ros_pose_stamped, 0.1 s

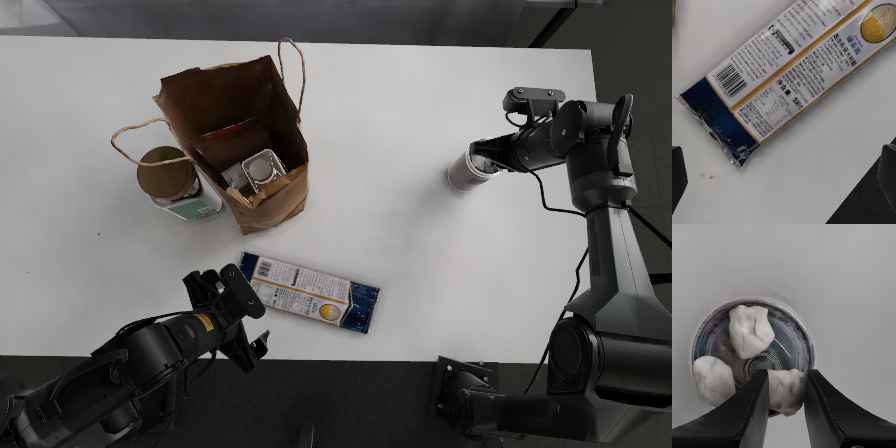R 419 -348 138, 16 -2 -99, -7 -100 1, 19. L 156 94 138, 16 -23 -96, -80 -61 1, 99. Camera 194 -42 747, 17 -2 -99, 1 -100 2
right_pose: {position: {x: 0.4185, y: -0.3477, z: 0.1379}, orientation: {x: 0.996, y: -0.036, z: 0.083, w: 0.008}}
right_gripper: {position: 0.0194}
left_pose: {position: {x: 0.1565, y: 0.0937, z: 0.1380}, orientation: {x: 0.887, y: -0.439, z: 0.125, w: 0.070}}
left_gripper: {position: 0.0990}

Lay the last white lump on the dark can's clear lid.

right_pose: {position: {x: 0.4204, y: -0.3452, z: 0.1347}, orientation: {x: 0.996, y: -0.032, z: 0.087, w: 0.004}}
right_gripper: {position: 0.0327}
left_pose: {position: {x: 0.1564, y: 0.0938, z: 0.1380}, orientation: {x: 0.887, y: -0.439, z: 0.125, w: 0.070}}
left_gripper: {position: 0.0998}
